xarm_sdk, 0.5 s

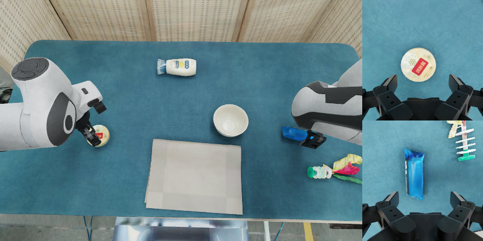R 443 -384 101, 0 0 -100, -97 22 0, 85. L 420 294 83, -1 -1 -100, -76 -65 1, 85. Camera 153 -6 775, 42 1 -91, 4 -100 0
right.set_servo_cartesian([443.4, -383.5, 101.0, 179.7, 0.1, -103.0])
right.set_gripper_position(849)
left.set_servo_cartesian([419.8, 294.1, 83.0, 179.5, 0.0, -49.4])
left.set_gripper_position(849)

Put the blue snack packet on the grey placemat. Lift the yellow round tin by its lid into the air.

right.set_servo_cartesian([451.7, -393.4, 78.8, 179.7, 0.1, -103.7])
left.set_servo_cartesian([426.5, 296.3, 60.3, 179.7, 0.3, -46.7])
